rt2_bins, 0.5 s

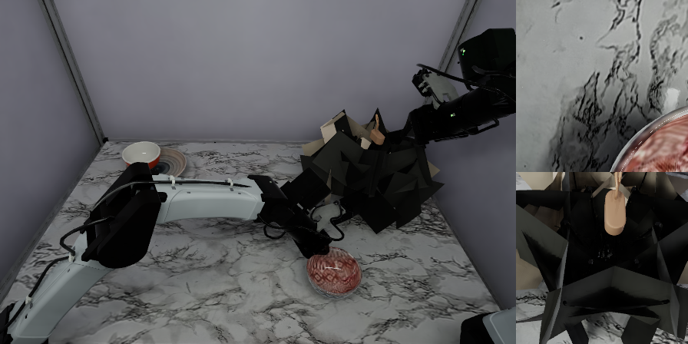R 349 -339 309, 64 14 -75, 24 -97 2, 56. L 238 -163 56, 6 -60 -80, -93 -33 18, 8. Camera -184 -2 647, 76 -1 -65, 0 -100 1

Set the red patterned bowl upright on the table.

0 128 128 128 128 128 128 102 128 129 125 127 129 128 164
